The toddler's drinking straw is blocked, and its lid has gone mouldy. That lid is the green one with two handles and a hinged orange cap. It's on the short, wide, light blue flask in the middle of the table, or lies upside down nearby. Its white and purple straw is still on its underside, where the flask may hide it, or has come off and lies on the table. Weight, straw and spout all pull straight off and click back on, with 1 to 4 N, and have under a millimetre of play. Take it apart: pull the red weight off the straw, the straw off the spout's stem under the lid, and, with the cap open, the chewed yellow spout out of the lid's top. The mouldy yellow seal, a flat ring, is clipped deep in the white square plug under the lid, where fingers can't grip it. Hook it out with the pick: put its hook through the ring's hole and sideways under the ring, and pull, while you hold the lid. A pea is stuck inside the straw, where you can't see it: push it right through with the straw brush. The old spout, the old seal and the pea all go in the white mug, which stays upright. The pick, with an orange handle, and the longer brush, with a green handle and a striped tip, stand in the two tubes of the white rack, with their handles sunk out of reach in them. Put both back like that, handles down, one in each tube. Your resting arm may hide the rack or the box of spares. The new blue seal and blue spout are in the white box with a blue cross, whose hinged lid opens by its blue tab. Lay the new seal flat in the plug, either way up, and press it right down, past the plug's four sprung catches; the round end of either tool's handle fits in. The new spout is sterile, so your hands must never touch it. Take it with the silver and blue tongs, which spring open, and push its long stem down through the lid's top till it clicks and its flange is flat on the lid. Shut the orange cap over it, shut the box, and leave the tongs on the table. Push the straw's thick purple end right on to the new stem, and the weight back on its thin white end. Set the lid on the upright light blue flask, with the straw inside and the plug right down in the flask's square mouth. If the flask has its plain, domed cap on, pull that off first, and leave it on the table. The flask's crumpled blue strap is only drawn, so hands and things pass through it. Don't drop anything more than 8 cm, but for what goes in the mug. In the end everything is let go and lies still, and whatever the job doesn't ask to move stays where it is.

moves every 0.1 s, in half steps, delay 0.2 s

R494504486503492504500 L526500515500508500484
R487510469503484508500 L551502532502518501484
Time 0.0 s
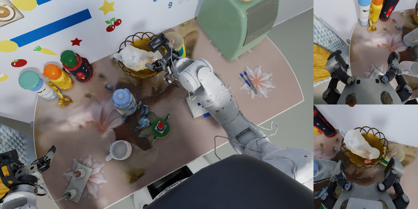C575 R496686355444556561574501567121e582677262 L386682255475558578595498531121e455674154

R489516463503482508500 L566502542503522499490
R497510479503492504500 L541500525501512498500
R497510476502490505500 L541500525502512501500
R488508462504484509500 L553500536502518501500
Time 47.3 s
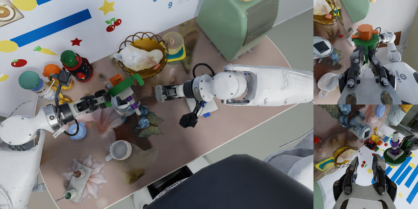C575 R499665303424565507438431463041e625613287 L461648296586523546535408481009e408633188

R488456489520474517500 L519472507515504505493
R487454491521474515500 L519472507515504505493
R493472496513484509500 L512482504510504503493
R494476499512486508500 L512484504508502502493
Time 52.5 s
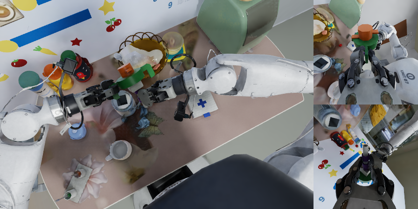C575 R484648295410541485484438423020e619611292 L470637299587521544540418459009e409631193

R518528473
R520532470 L500500500502498501493
R520530470 L500504500503496504493
R516520477500498500490 L496510500506488510493
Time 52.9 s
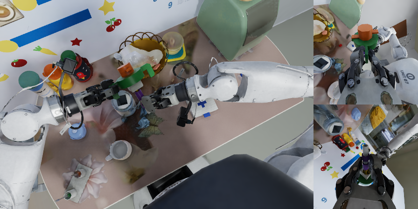C575 R487654291410542485484438423020e621612290 L470636300587520545540418458009e409631192

R512510486498498499490 L494514504510480516493
R506498496499498497490 L495518502512476520493
R504494502499498497490 L497520501512474522493
R501488507498500499490 L498526499512472522493
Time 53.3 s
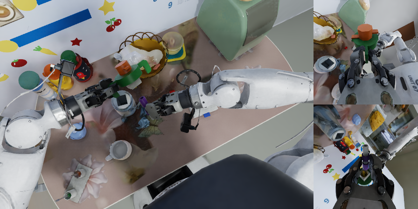C575 R490658286411543483484437424020e623613288 L468638301580524556552425458009e407631188

R502488510 L499528497513472522493
R503488508500500500490 L497536496512472522493
R501488507 L496538494512472522493
R498488508500500500490 L496546494511472523493
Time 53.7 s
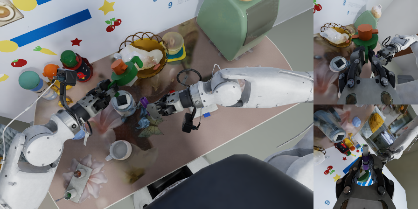C575 R491658286412544481484436425020e624613288 L466642303561528574571439465009e406631180

R500490509 L497550492511472523493e510526476
R498492508 L498556490510472521493e513534479
R498492508 L499560488508472520493
R496494507 L503568486507474522493
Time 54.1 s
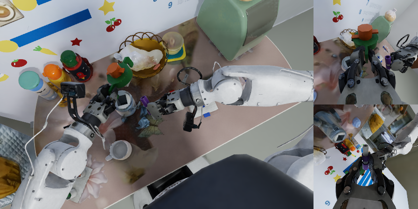C575 R491657287413545480483435426020e624613288 L463650304537529588587456478009e406635175

R497494505 L505572485509474522493
R496496503 L506576483507474522493
R495498502503500504490 L508578479506474523493
R494500499504502504490 L510580480506472523493
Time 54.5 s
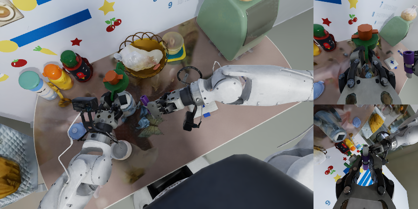C575 R491657287413545481483435426020e624613288 L460662302512526596596472495009e410642174

R495504497 L512578481504474522493e550566507
R497502496 L512554486500486513493e539550498
R496500498504500502490 L508548488498488508493
R495500497504502504490 L498538490503484513493
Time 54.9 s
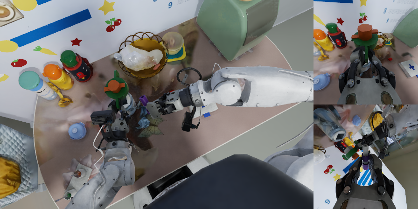C575 R490657287412543482484436425020e623613288 L461674299491521597599489512009e417652176

R496502496 L508544488503488513493
R498502495 L507536490502490510493e538538488
R497500496 L504530493500494504493e539536481
R496498498504500502490 L501528494499494502493
